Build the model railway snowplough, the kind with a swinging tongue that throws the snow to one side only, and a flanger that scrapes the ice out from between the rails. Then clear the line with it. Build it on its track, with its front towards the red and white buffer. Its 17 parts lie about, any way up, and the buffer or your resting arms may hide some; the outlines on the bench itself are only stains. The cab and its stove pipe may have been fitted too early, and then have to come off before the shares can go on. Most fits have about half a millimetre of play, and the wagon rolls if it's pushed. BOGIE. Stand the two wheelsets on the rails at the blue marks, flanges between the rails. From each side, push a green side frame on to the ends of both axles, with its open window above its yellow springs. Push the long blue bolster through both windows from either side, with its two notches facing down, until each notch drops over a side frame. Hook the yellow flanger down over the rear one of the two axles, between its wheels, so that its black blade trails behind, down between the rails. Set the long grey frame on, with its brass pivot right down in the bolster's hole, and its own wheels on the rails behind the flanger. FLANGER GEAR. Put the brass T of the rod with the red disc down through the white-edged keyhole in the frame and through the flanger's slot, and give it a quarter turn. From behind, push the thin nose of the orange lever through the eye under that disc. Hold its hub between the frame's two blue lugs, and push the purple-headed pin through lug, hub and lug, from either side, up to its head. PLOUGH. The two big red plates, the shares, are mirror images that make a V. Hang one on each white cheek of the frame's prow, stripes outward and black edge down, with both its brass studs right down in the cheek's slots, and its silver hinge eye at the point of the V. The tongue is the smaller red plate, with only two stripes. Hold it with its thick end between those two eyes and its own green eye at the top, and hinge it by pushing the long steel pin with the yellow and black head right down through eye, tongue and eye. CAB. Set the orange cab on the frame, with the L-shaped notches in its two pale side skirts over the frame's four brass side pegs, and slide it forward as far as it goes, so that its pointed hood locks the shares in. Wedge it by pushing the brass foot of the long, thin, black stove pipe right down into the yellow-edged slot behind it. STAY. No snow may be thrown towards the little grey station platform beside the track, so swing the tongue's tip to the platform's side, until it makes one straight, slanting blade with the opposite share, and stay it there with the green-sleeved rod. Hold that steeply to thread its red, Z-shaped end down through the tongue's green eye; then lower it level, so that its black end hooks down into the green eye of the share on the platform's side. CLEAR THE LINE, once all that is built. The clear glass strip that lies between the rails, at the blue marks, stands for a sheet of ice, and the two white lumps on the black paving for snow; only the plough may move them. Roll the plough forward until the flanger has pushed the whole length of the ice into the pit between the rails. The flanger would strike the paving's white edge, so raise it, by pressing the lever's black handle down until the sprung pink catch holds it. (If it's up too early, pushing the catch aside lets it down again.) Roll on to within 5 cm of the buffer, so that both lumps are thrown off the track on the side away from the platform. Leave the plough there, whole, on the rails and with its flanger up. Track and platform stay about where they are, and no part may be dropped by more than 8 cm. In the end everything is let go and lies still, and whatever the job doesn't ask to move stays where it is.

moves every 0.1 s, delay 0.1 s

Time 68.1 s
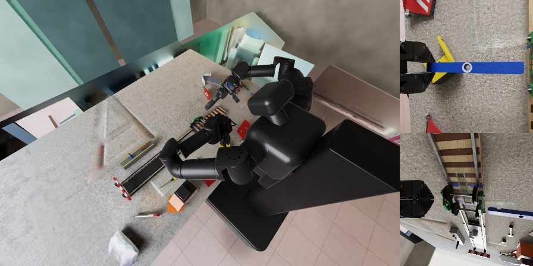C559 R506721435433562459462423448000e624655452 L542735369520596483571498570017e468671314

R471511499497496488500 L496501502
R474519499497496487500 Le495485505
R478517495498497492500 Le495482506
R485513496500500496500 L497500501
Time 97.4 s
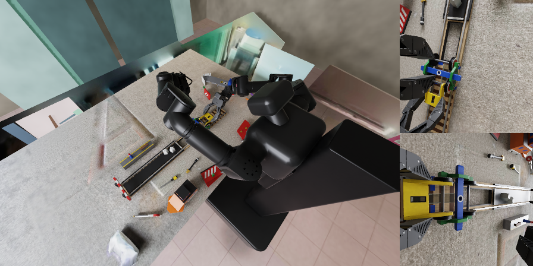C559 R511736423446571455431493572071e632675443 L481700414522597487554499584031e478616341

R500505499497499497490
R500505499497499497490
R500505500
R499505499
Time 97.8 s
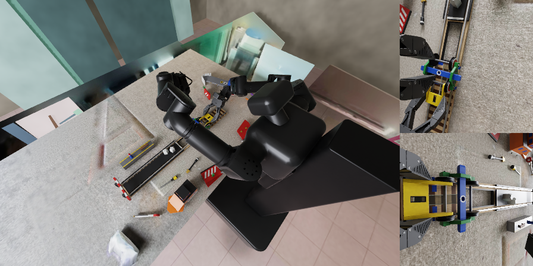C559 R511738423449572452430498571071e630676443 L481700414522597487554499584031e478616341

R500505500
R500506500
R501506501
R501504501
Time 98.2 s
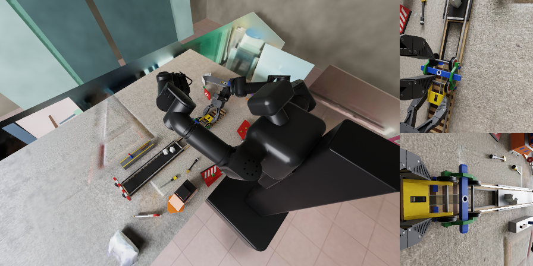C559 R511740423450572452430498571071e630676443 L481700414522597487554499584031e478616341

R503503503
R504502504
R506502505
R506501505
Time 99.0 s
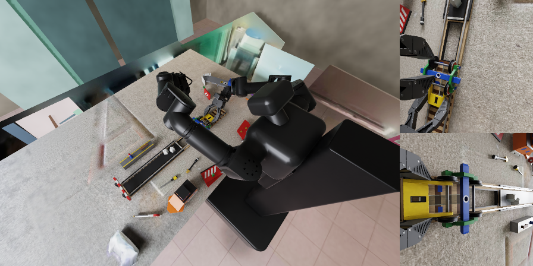C559 R513741425449572452430498571071e631676443 L481700414522597487554499584031e478616341

R501500501500500500515
R501500501500500500515
R501500501500500500512
R500500501500501500505
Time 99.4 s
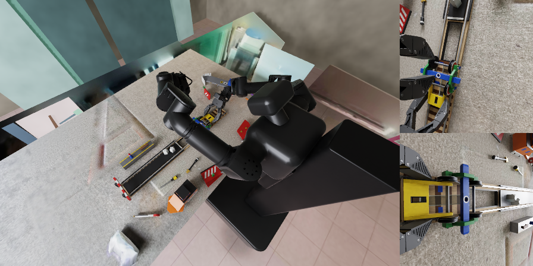C559 R513741425450572452430498571081e631676443 L481700414522597487554499584031e478616341

hold
hold
hold
R503495503501500500522
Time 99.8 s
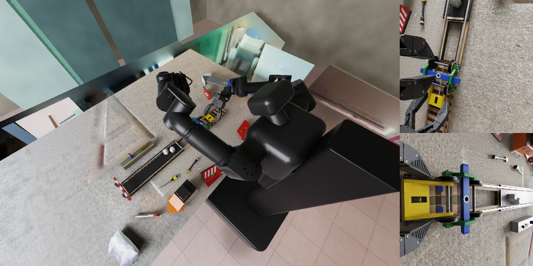C559 R513741425449572452430498571084e632676443 L481700414522597487554499584031e478616341

R506491506501500500522
R512483512500500500517
R516476516500500500507
R516469521
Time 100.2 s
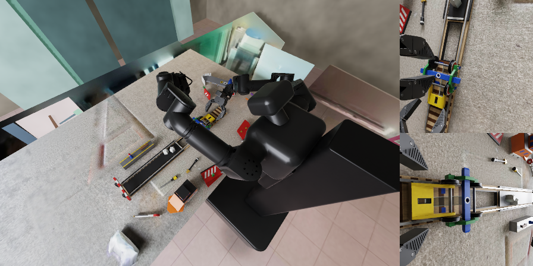C559 R517737428450572452430499571105e635672444 L481700414522597487554499584031e478616341

R515465521501502501500
R520460533502508501500
R525457544502513500500
R530461553503520499500e538463496
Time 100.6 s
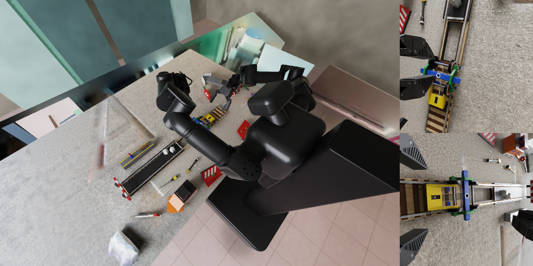C559 R525721439446572456436498577106e645661446 L481700414522597487554499584031e478616341

R532466556504525498500e538458492
R536475557503531496500
R538481560503536494500
R539492562502537491500
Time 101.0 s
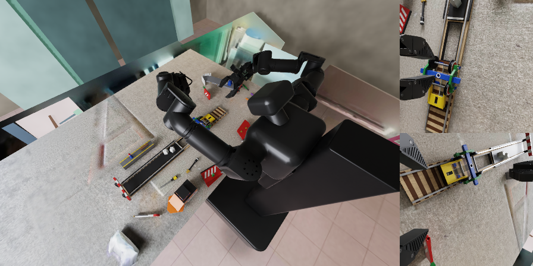C559 R538708463435575485473497596106e658645443 L481700414522597487554499584031e478616341

R537499563501538490500
R532507564498535491500
R526511563497531492500
R519520560495525493500e465551513
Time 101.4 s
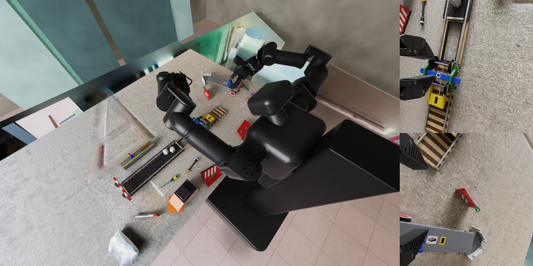C559 R554711490449584517526497596106e658641443 L481700414522597487554499584031e478616341

R512524557494518494500e457544513
R505527543494512497500
R499527531496507498500
R498523517498503498500
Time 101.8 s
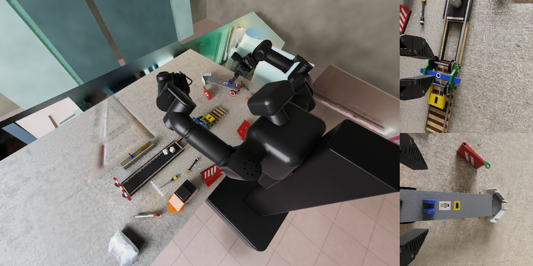C559 R561721511461590522548499587106e645656448 L481700414522597487554499584031e478616341

R495517506
R497507502
R498503500
hold
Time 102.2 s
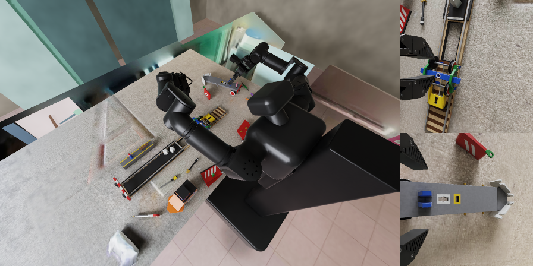C559 R560727515463590522550500587106e641658449 L481700414522597487554499584031e478616341

hold
R498500499
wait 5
R498504501500501500495
R496508502500501500495
R493517504
R492524506
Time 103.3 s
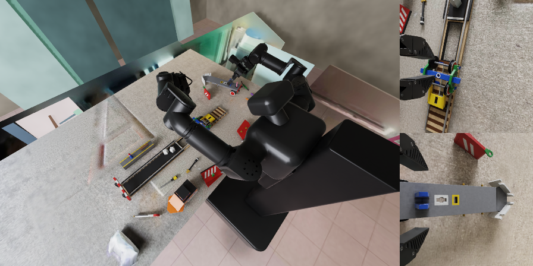C559 R559729515463590522551500586102e639659449 L481700414522597487554499584031e478616341

R492522504
R494517503
R495512503
R497511502
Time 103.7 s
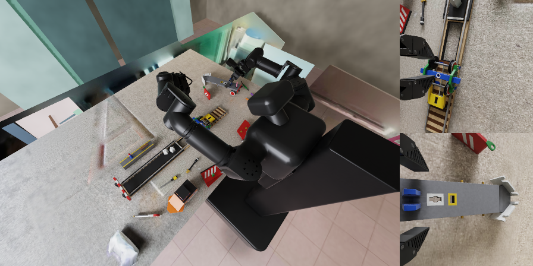C559 R555737517463590522551500586101e635662449 L481700414522597487554499584031e478616341

R499506501
R500502500
hold
hold
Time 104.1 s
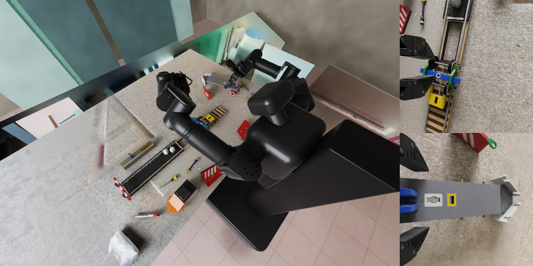C559 R555739517463590522550500586101e634663449 L481700414522597487554499584031e478616341

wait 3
R501501501500500500460
R501501501500500500460
R500501500500500500460
R500500500500500500460
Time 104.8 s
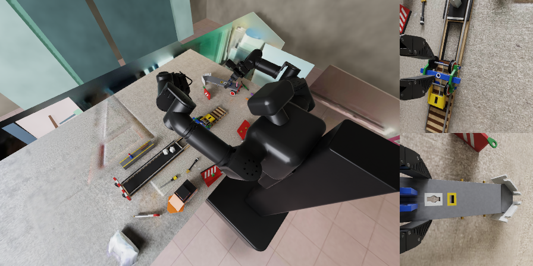C559 R555739518463590522551500586077e634663449 L481700414522597487554499584031e478616341

R500500500499500500460
R500500500500500500460
R500500500500500500460
hold
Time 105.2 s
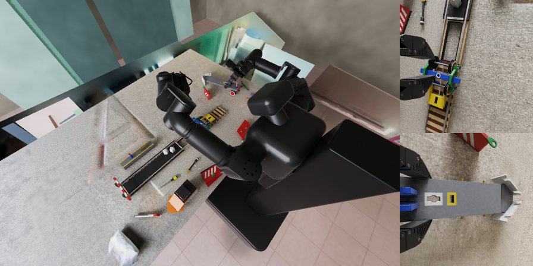C559 R555739518463590522551500586076e634663449 L481700414522597487554499584031e478616341

hold
hold
R500495500
R500490500
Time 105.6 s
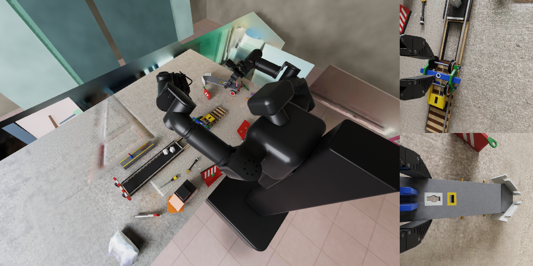C559 R555739518463591521551500586076e634663449 L481700414522597487554499584031e478616341

R499486500
R498482503
R497484506
R497488507
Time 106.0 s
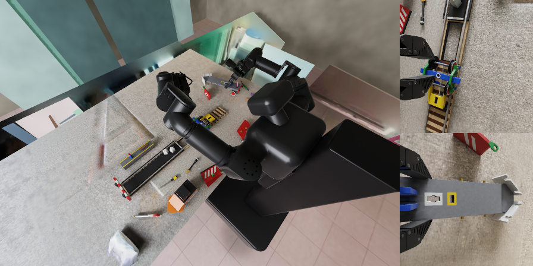C559 R555737516464591520550501586076e634662449 L481700414522597487554499584031e478616341

R498492505
R498492505
R498492505
R499494504
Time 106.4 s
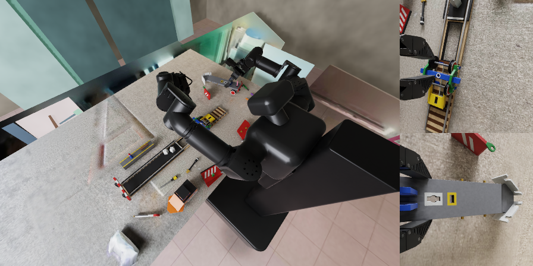C559 R555736517464591520550501586076e634662449 L481700414522597487554499584031e478616341

R499497503
R499498502
R500499501
hold
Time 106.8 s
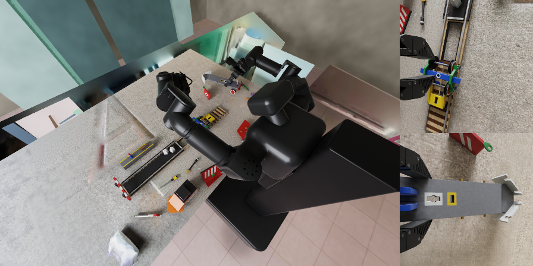C559 R555735518463591521551500586076e634662449 L481700414522597487554499584031e478616341

hold
R499496499
R498490498500499500490
R487480492501495502490
R478473486503492503490
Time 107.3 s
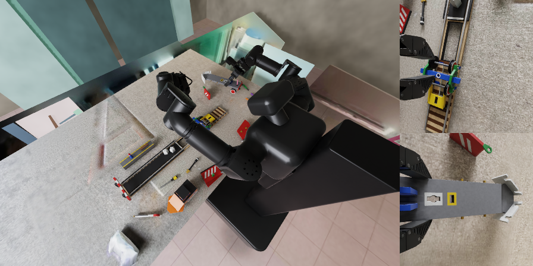C559 R554732517463590521549500587076e634661450 L481700414522597487554499584031e478616341

R465474472504487504490
R457476462504483505490
R454482451503479504490
R456487447503477503490
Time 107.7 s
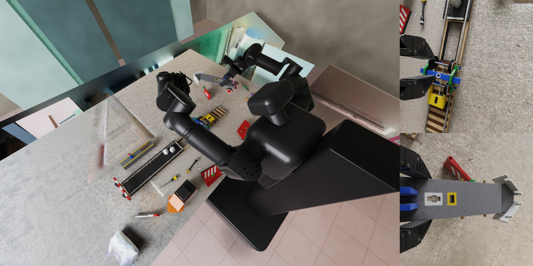C559 R539722504454587516531498595076e635660450 L481700414522597487554499584031e478616341

R461492442502475503490
R464494439502474502490
R471498436501473501490
R475499434500473500490e490506500
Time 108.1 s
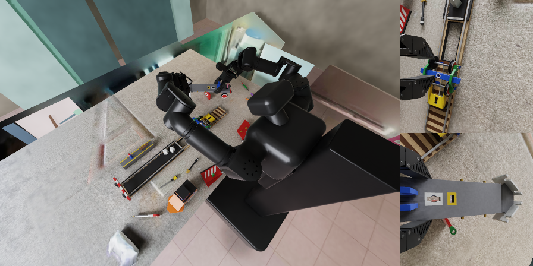C559 R524719480447585500495496600076e633659451 L481700414522597487554499584031e478616341

R481502430500472499490e489507500
R485504428499471499490
R493508430499472498490
R497509434500473498490
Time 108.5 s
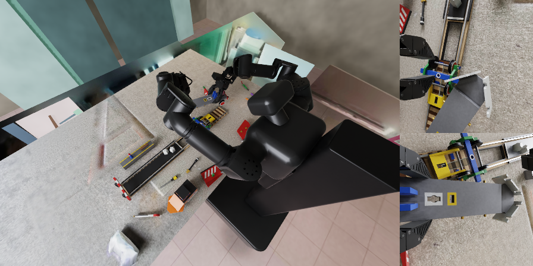C559 R517720452453586479455497589076e629660451 L481700414522597487554499584031e478616341

R502513445500478497490
R504516457500482497490
R503515476500489498490e494511497
R501513486499495499490e497511496
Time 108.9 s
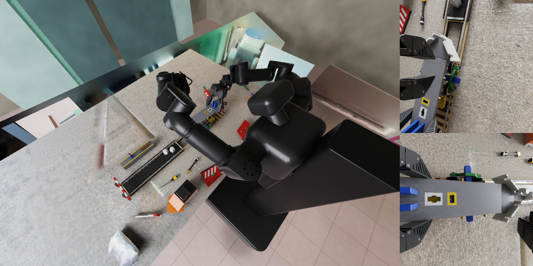C559 R518725433464587467431499572076e626661451 L481700414522597487554499584031e478616341

R500507493
R500503496
R499502498
R499502498
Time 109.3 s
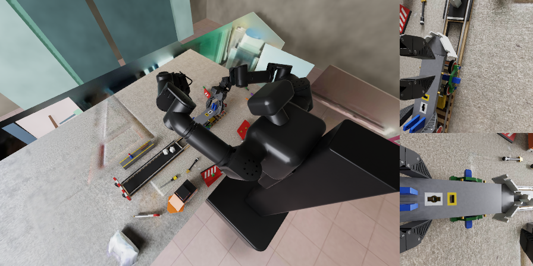C559 R518727431465587465429500571076e626663450 L481700414522597487554499584031e478616341

R499502498
R499501498
R500501498
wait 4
R500503500
R500505500
R500507500
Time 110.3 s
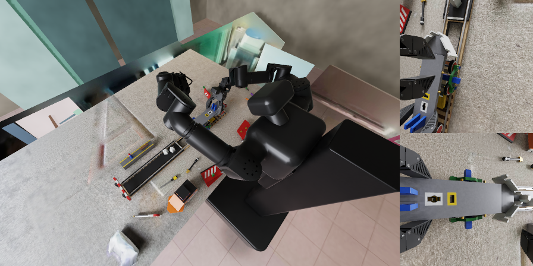C559 R518728430465587465429500570076e625664450 L481700414522597487554499584031e478616341

R500507501
R500507500
R500507500
R500507500
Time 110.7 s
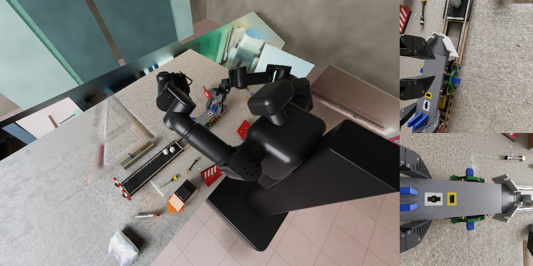C559 R518730430465587465429500570076e625664450 L481700414522597487554499584031e478616341

R500507500
R500504500
hold
hold
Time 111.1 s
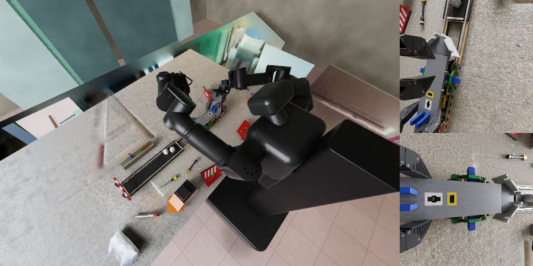C559 R518732430465587465429500570076e625665449 L481700414522597487554499584031e478616341

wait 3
R501501501500500500514
R501501501500500500514
R501501501500501500512
R501501501500501499506
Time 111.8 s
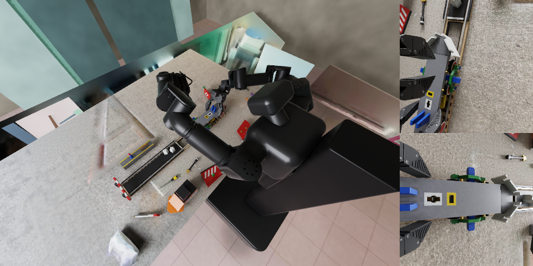C559 R517732430465587465429500570085e625665449 L481700414522597487554499584031e478616341

hold
hold
hold
hold
R502496502 L497496498502498497531
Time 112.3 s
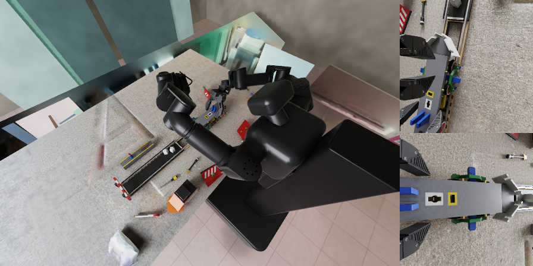C559 R518733430465587465429500571089e626665449 L481700414522597487554499584031e477616340

R503492503 L494491497504497495531
R507482508 L483489491508491487522
R509475511 L477489487513486479508
R510471514 L463496477515479471500
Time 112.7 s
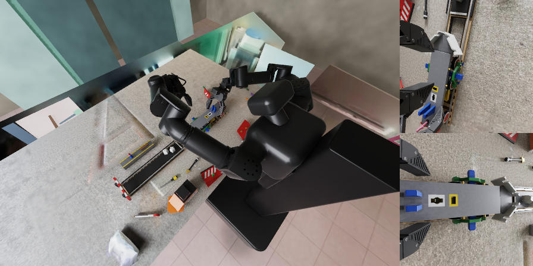C559 R520728431466587464429501570089e627663450 L477696412536593499545484588060e472619333

R510471513 L460499472516475464500
R510471513 L457505466513471462500
R510472513 L459508462510470461500
R507479510 L464509458505469460500
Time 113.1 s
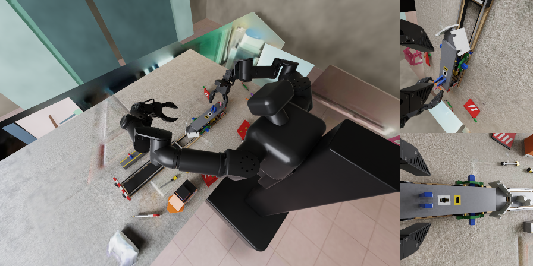C559 R524717436466587464429501570089e631658451 L461693401571559538492453588061e461636310

R505486507e506498499 L467511455501469460500
R503493503e503502499 L473511451496468461500
R501499502 L477511449492467462500
L482508448488467465500
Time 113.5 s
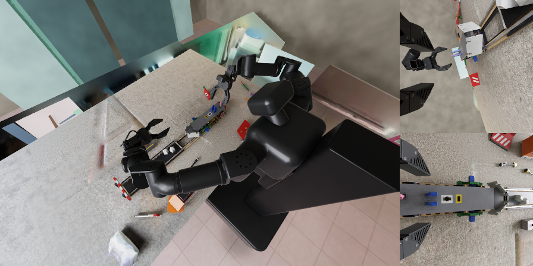C559 R526712438465587465429500571089e633656451 L446696382565518574429477567061e462647283

L486506448485467467500
L491502451484469472500e552506416
L499497472491484485500
L497493472490483486500
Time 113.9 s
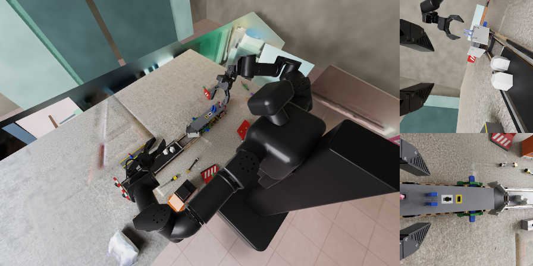C559 R526712438465587465429500571089e633656451 L439701362532516593407525528061e477647250

L497500479490486489500
L497500466487482488500
L498500477489486491500
L497500464485481488500
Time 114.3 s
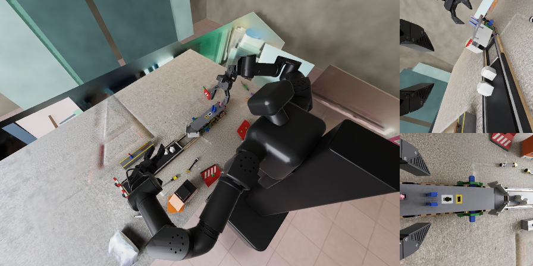C559 R526712438465587465429500571089e633656451 L438702350513529595410544499061e490649238

L499508446475471482500
L500509430470467482500e530482481
L503509433470470485500e518474488
L503513432470473486500
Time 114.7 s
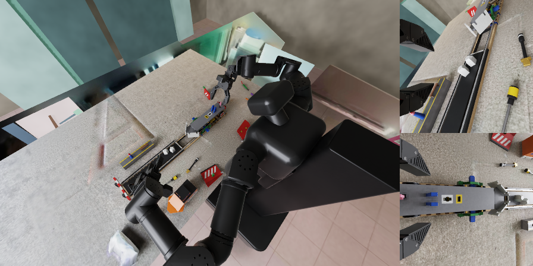C559 R526712438465587465429500571089e633656451 L437706328487562578435554446061e501646230

L505516429471474486500
L504518426471474486500
L505521427474477485500
L504523428476479484500e490471507
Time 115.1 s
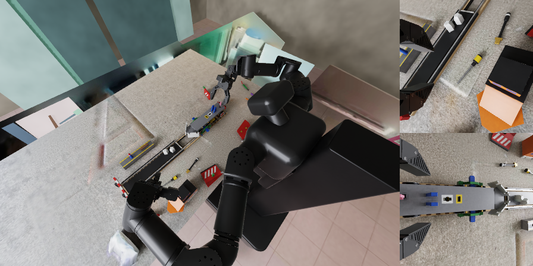C559 R526712438465587465429500571089e633656451 L439713298480591538474532409061e503636229

L502528431479483483500e481478512
L501532433481486483500
L501532448486491486500
L501532461491494488500
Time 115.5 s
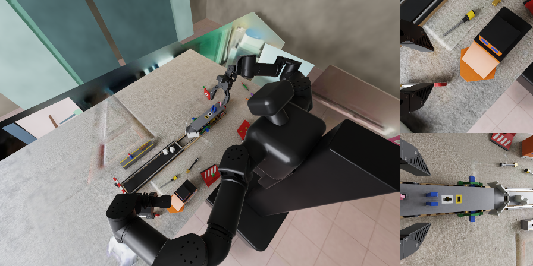C559 R526712438465587465429500571089e633656451 L440724272497600508501508400061e496630234

L501525477495497493500
L501518489498498497500
L501509497
L501503498
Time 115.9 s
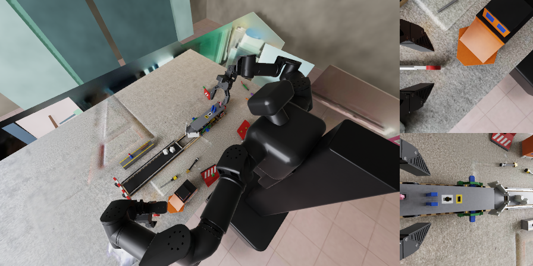C559 R526712438465587465429500571089e633656451 L440733264506600502505502400061e490633237

L501501498
L501501498
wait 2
L501505499500500500474
L500510499499500500474
